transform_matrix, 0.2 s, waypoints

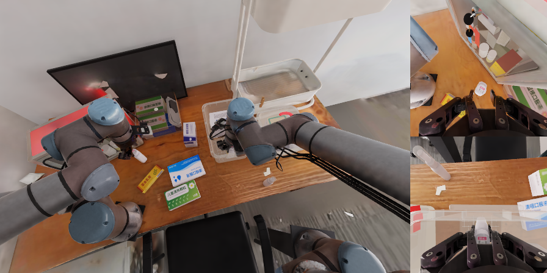R 358 -41 72, 0 0 -100, -30 95 0, 33. L 282 388 129, 0 22 -97, 100 2 1, 46. Camera 73 1 755, 44 11 -89, 14 -99 -6
right matrix: -0.952 -0.305 0.005 0.358 -0.305 0.952 0.002 -0.041 -0.005 0.001 -1.000 0.072; gripper: 0.033
left matrix: -0.019 1.000 0.002 0.282 0.974 0.018 0.225 0.388 0.224 0.007 -0.974 0.129; gripper: 0.046

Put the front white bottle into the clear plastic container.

right matrix: -0.950 -0.312 0.003 0.357 -0.311 0.950 0.002 -0.042 -0.003 0.001 -1.000 0.070; gripper: 0.000
left matrix: -0.016 1.000 0.003 0.282 0.975 0.015 0.224 0.389 0.224 0.006 -0.975 0.129; gripper: 0.047
